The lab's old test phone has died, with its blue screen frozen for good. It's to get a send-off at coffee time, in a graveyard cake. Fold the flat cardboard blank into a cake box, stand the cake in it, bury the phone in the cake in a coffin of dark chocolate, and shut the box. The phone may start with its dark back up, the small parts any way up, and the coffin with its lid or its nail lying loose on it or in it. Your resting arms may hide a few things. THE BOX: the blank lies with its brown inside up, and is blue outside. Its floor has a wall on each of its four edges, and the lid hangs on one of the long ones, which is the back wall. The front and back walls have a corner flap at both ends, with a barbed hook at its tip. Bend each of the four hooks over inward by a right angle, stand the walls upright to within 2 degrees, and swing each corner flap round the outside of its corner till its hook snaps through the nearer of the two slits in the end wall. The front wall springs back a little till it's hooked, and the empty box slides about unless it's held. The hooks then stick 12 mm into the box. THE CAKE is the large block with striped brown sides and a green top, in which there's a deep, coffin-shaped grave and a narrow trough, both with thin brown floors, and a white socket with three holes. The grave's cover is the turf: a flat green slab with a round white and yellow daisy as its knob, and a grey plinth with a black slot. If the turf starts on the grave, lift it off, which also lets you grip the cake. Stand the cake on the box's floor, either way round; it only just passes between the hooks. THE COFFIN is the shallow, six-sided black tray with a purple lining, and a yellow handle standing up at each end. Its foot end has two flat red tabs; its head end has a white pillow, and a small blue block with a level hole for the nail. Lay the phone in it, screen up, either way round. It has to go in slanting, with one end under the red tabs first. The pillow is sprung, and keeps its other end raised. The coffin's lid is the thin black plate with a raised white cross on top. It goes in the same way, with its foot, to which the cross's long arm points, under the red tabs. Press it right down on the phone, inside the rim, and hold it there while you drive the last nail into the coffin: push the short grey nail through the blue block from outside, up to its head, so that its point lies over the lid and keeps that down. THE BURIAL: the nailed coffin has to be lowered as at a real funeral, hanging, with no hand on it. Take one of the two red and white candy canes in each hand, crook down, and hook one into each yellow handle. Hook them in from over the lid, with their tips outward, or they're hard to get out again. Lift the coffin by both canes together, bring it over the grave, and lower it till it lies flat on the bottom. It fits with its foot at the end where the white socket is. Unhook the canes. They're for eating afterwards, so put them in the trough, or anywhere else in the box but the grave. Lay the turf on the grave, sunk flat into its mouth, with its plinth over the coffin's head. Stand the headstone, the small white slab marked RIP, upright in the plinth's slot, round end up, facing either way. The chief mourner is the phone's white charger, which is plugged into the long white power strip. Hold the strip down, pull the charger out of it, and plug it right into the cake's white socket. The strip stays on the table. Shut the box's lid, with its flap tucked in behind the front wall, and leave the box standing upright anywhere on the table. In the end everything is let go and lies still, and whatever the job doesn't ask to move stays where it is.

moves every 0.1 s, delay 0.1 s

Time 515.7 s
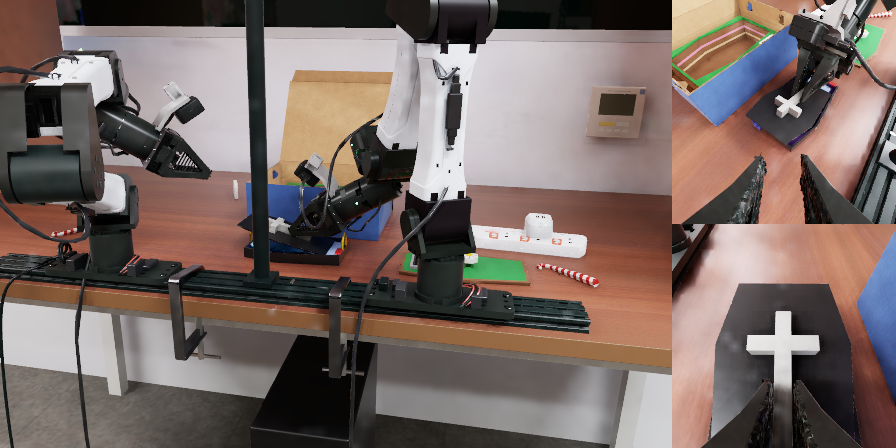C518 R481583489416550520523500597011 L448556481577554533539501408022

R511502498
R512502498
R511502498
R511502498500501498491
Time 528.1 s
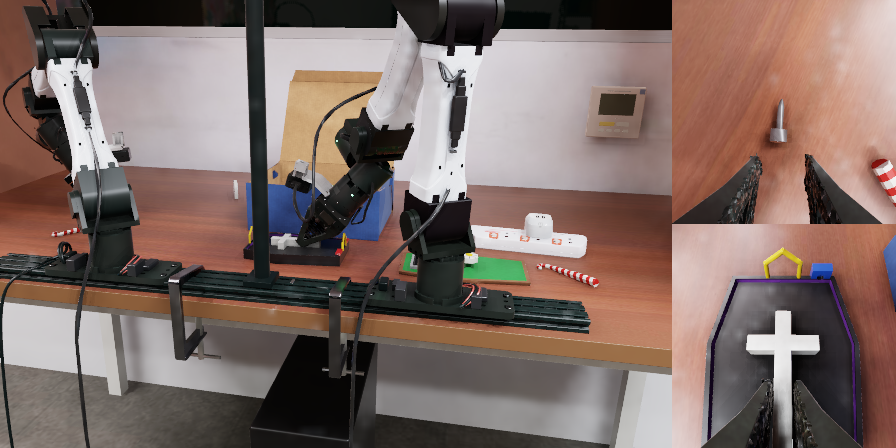C518 R485588488434574514520500598011 L384587544550586509518499402027

R507507501500503496490 L504503502
R507507501499503496490 L504503502
R507507501499503496490 L504503502
R506507501500503496490 L504503503
R506507502500503496490 L504503503
R506507501499503496490 L504503503
R506507501499503496490 L504503503
R506507501500503496490 L504503503
R506507502500503496490 L504502502
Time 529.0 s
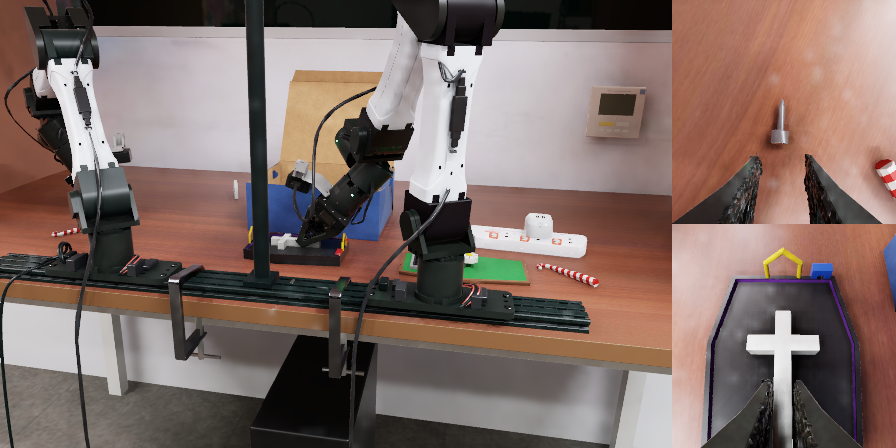C518 R485588488434574514520500598011 L384588544550586508516500401027

R507507502499503496490 L503501501
R507507502499503496490
R506507502500503496490
R505506502500503496490 L502504499
R506507501499503496490 L504507500
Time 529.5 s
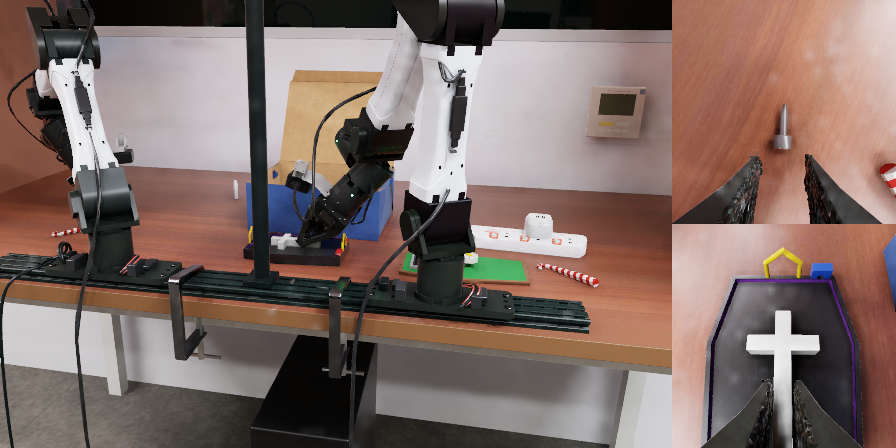C518 R485588488434574514520500598011 L384588545549586509516501401027

R507507502500503496490 L506509499
R507507502500503496490 L509511496
R506507501499503496490 L508510494497499498500
R506507501499503496490 L508510494497498498500
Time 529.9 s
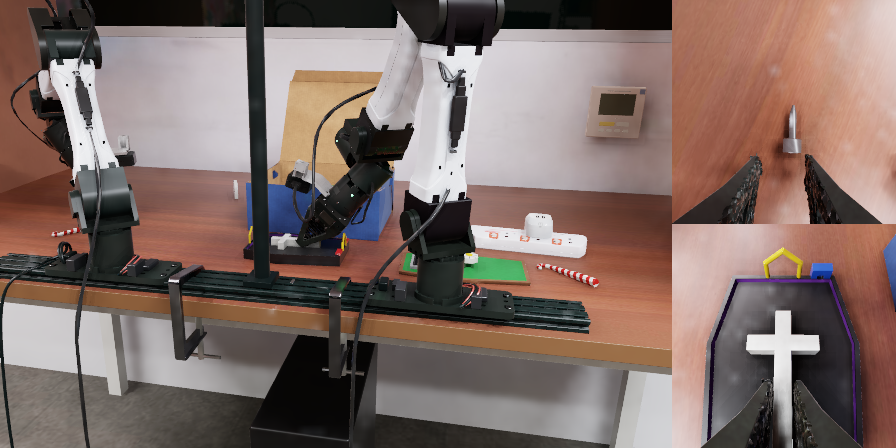C518 R485588488434574514520500598011 L385590546549587510514503401027

R506507501500503496490 L508511495497498498500
R506507502500503496490 L509510494497498498500
R507507501499503496490 L508507494497498498500
R507507502499503496490 L506505494497498498500
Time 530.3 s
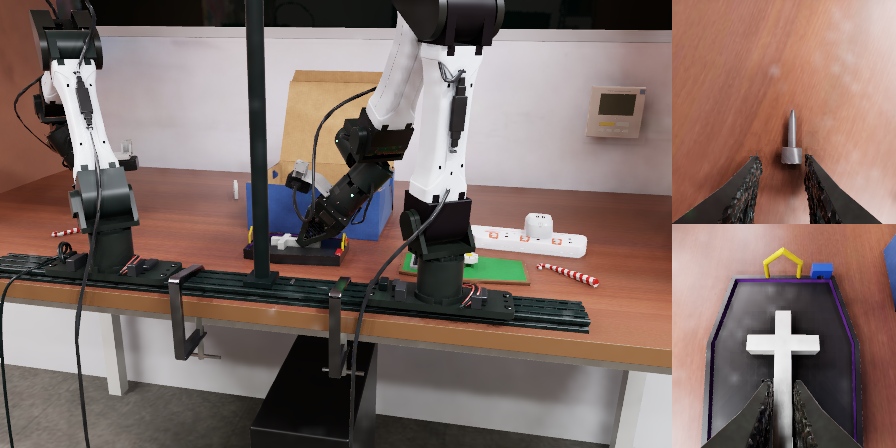C518 R485588488434574514520500598011 L386592546548587510514503401027

R506507502500503496490 L504503494497498498500
R505506502500503496490 L504503495497498498500
R506507501499503496490 L504503495497498498500
R507507502500503496490 L504503495497498498500
R506507502500503496490 L504503496498498498500
R506507501499503496490 L504503496498498498500
R506507501499503496490 L504502495498498498500
R507507502500503496490 L504502495497498498500
R506507502500503496490 L504502495497498498500
R506507501499503496490 L504503495498498498500
R506507501499503496490 L503503496498498498500
R507507502500503496490 L504502495497498498500
R506507502500503496490 L504502495497498498500
R506507501499503496490 L503502496498497498500
R506507501499503496490 L503502496498498498500
R507507502500503496490 L504502496498498498500
R506507502500503496490 L504502496498498498500
R506507501499503496490 L504502496498498498500
R507507501499503496490 L504502495497498498500
R507507502500503496490 L504502495498498498500
R506507502500503496490 L503502496498498498500
R506507501499503496490 L504502496498498498500
R506507501499503496490 L503502497498498498500
R506507501500503496490 L503502497498498498500
R506507501500503496490 L503502497498498498494
R507507501499503496490 L503502497499498499494
R507507501499503496490 L503502497499498499488
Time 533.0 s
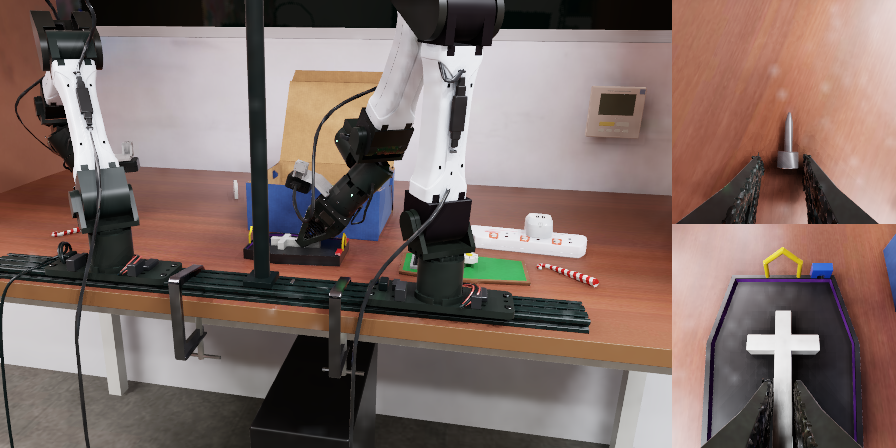C518 R485588488434574514521500598011 L386592546549587509514502401023

R506507502500503496490 L503501496498499498488
R506506502500503496490 L503501496498499499490
R506507501499503496490 L502501497499499499493
R507507501500503496490 L501501498499499499493
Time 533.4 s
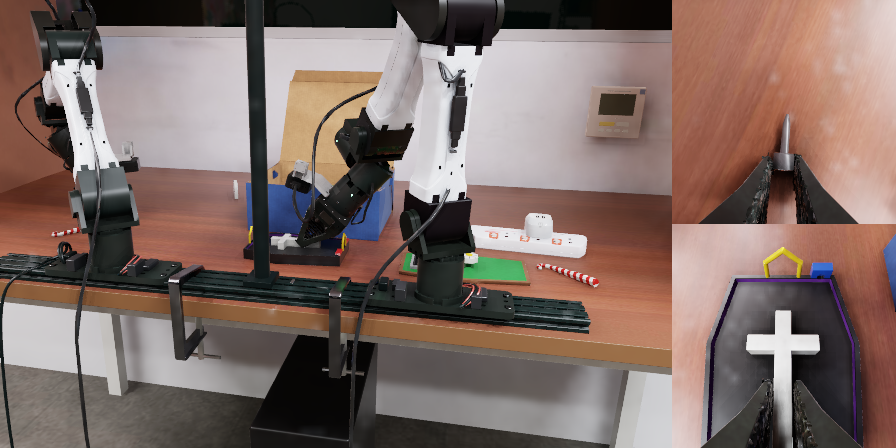C518 R485588488434574514521500598011 L387592546549587509515502401012

R506507502500503496490 L502501497499499499495
R506507501499503496490 L501501498499499499504
R507507501499503496490 L502501498
R507507502500503496490 L502501498
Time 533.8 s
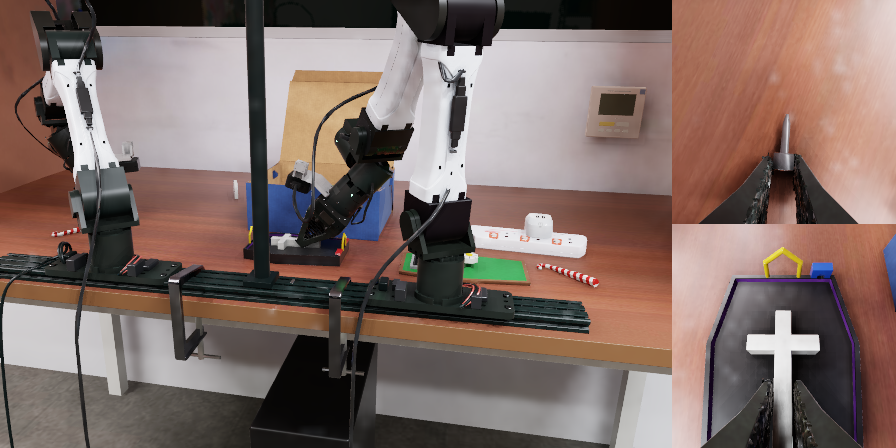C518 R485588488434574514521500598011 L387592546549587509515502401012

R506507502500503496490 L501501498
R506507501499503496490 L501501498
R506507501499503496490 L501501498
R506507501500503496490 L501501498
R506507501500503496490 L501502498
R507507501499503496490 L501502498
R507507501499503496490 L502501498
R507507501500503496490 L502501498
R506506502500503496490 L502501498
R506507501499503496490 L501501498
R506507501500503496490 L501501498
R506506502500503496490 L502489498
R507507501499503496490 L502477498
R507507502499503496490 L513472491500501499500
R506506502500503496490 L520468490503503500500
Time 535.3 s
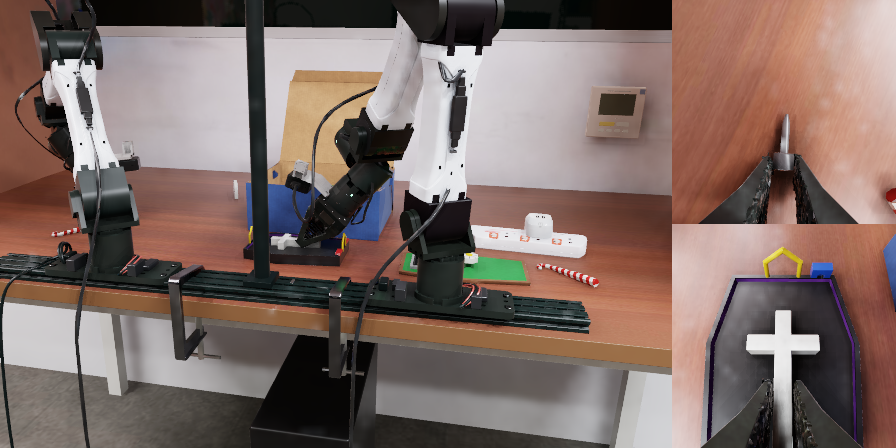C518 R485588488434574514521500598011 L388591543552586505515497401012

R506506502500502496490 L520469491504503500500
R506506501500503496490 L526476487504503499500
R506506502500503496490 L531486482503504498500
R506506502500503496490 L536491478502505497500
